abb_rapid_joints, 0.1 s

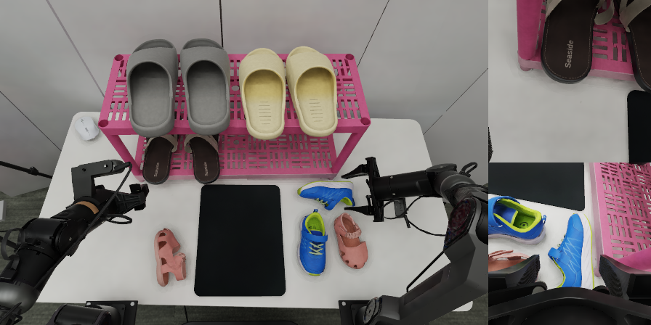R joints -27 110 -55 49 64 23, 312 -296 100, 16 68 -72, 97 3 25, 79. L joints -8 56 -34 -5 31 -13, 262 262 220, 64 -13 -76, 7 -97 22, 98. Camera 2 -3 866, 46 -1 -89, 0 -100 1
T_ROB_R: MoveAbsJ [-27.4,109.9,-54.8,49.3,63.7,23.3], vmax, fine, tool0;
T_ROB_R: g_MoveTo 78.6;
T_ROB_L: MoveAbsJ [-8.3,56.5,-33.5,-5.5,31.1,-12.8], vmax, fine, tool0;
T_ROB_L: g_MoveTo 98.2;

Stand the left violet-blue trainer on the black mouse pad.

T_ROB_R: MoveAbsJ [-27.3,112.4,-55.4,51.1,63.7,21.6], vmax, fine, tool0;
T_ROB_R: g_MoveTo 79.8;
T_ROB_L: g_MoveTo 99.7;
